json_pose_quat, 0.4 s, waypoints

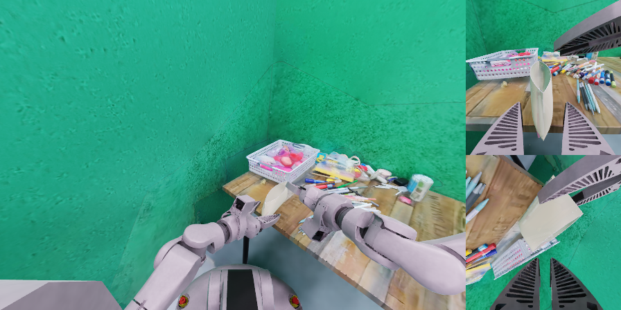R 294 -187 150, 91 22 -35, -4 88 47, 20. L 272 -105 52, 66 -67 -34, -71 -70 0, 81. Base. Camera -239 26 589, 87 0 -50, 0 -100 0
{"right": {"position": [0.294, -0.187, 0.150], "rotation": [0.529, 0.115, 0.813, 0.213], "gripper": 0.020}, "left": {"position": [0.272, -0.105, 0.052], "rotation": [0.220, 0.756, -0.316, 0.529], "gripper": 0.081}, "base": [0.000, 0.000, 0.000]}

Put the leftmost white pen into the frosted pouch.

{"right": {"position": [0.290, -0.192, 0.154], "rotation": [0.530, 0.116, 0.812, 0.213], "gripper": 0.021}, "left": {"position": [0.250, -0.080, 0.065], "rotation": [0.219, 0.755, -0.316, 0.531], "gripper": 0.085}}
